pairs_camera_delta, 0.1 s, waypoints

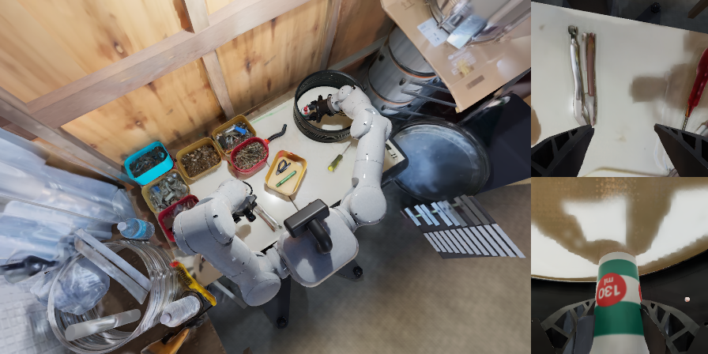R 204 -330 1351, -68 12 72, -15 94 -30, 35. L -86 160 1128, 9 40 91, -74 64 -21, 56. Camera 1258, 0 -31 -95

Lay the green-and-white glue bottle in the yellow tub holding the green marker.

R: position x=+7 y=-12 z=-30 rotation rx=+0.2 ry=-0.5 rz=+0.4 grip=-35 | L: position x=+0 y=+0 z=+0 rotation rx=+0.0 ry=-0.1 rz=+0.8 grip=+1
